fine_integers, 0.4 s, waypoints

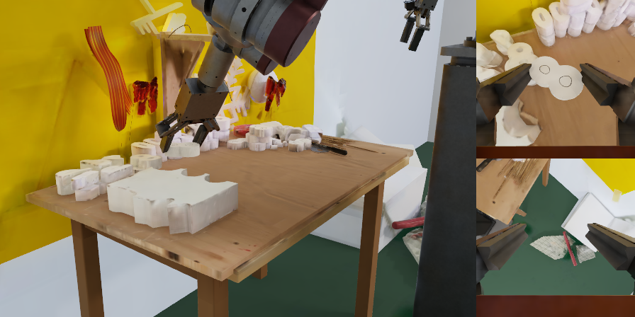R 308 -485 263, 28 0 -96, 59 -79 17, 82. L 518 237 76, 61 -20 -76, -32 -95 -1, 67. Camera -249 957 366, 61 -74 -29, -77 -64 0
30779,-48464,26252,28571,9867,4051,8225,51762,23672,7644,28166,-4701,10363,6702

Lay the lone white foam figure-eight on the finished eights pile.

30777,-48454,26249,28567,9857,4043,8225,58410,28041,8173,27980,-4414,10608,5604
